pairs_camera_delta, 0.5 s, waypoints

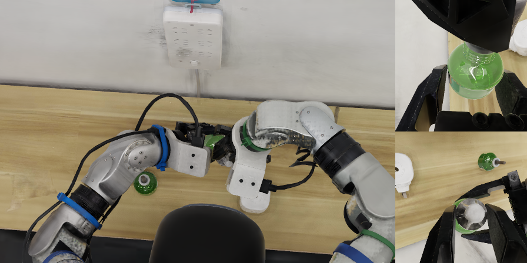R 44 40 1013, -40 32 86, -91 -25 -33, 26. L 31 23 1068, 78 -7 62, -16 94 31, 43. Camera 1175, 0 -28 -96

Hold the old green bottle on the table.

R: position x=-2 y=-3 z=+15 rotation rx=-0.5 ry=+0.2 rz=-0.1 grip=-11 | L: position x=+0 y=+0 z=+0 grip=-12
